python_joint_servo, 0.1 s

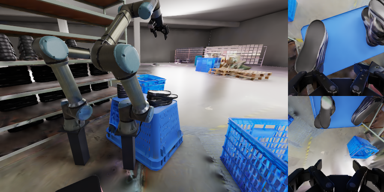R joints -110 -59 -79 -89 90 17, 254 -461 1052, 65 -23 -72, 52 83 20, 88. L joints -116 -78 -108 -71 84 -151, 337 -127 686, 15 -20 -97, -82 -57 -1, 87. Camera -783 -431 920, 94 10 -32, 10 -99 -1
right.servo_j([-1.928, -1.022, -1.371, -1.555, 1.570, 0.295])
right.gripper.move(0.088)
left.servo_j([-2.029, -1.357, -1.892, -1.239, 1.462, -2.639])
left.gripper.move(0.087)

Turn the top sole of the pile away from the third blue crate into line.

left.servo_j([-2.210, -1.404, -1.860, -1.221, 1.515, -2.860])
left.gripper.move(0.088)
